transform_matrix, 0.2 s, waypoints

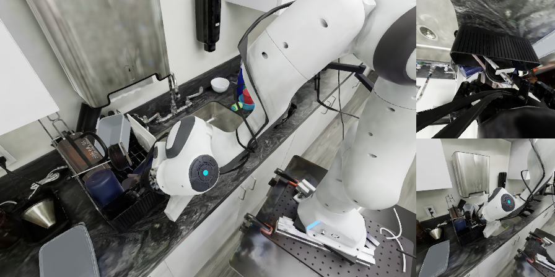R 512 332 200, 71 4 -70, -7 100 0, 87. Camera 123 495 782, 41 -54 -73, -80 -60 0
matrix: -0.701 -0.065 0.711 0.512 -0.047 0.998 0.045 0.332 -0.712 -0.002 -0.702 0.200; gripper: 0.087

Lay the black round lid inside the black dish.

matrix: -0.704 -0.064 0.708 0.508 -0.046 0.998 0.045 0.337 -0.709 -0.001 -0.705 0.182; gripper: 0.088
